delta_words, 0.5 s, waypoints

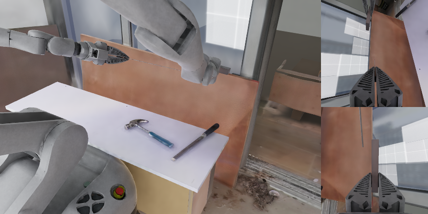R 236 462 1066, 35 34 87, 23 -93 27, 25. L -166 465 1201, 75 37 55, -21 92 -34, 2. Camera 747, 0 52 85, 100 0 0

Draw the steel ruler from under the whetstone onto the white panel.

R right 18 down 3 away 13 tipnear 2 cw 6 tipright 2 close 3 L left 115 down 54 near 22 tipnear 7 ccw 5 tipleft 1 close 2
